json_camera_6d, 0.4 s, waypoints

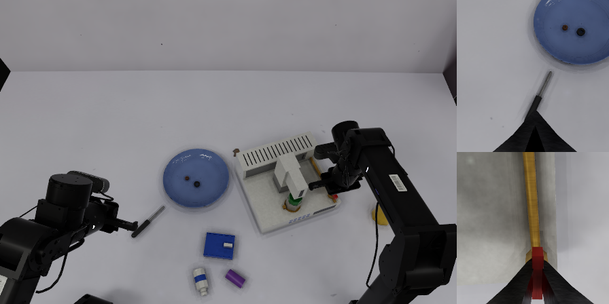R 283 106 874, 0 51 86, 97 -22 13, 8. L -244 120 697, 16 -5 99, 96 24 -15, 2. Camera 877, -1 -52 -85
{"right": {"position": [0.283, 0.106, 0.874], "rotation": [-0.251, -0.830, 0.498, 0.968, -0.217, 0.126], "gripper": 0.008}, "left": {"position": [-0.244, 0.120, 0.697], "rotation": [0.224, -0.971, -0.088, 0.961, 0.235, -0.145], "gripper": 0.002}}

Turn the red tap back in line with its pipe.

{"right": {"position": [0.282, 0.105, 0.873], "rotation": [-0.378, -0.793, 0.479, 0.926, -0.323, 0.196], "gripper": 0.026}, "left": {"position": [-0.244, 0.120, 0.697], "rotation": [0.224, -0.971, -0.089, 0.961, 0.235, -0.145], "gripper": 0.001}}
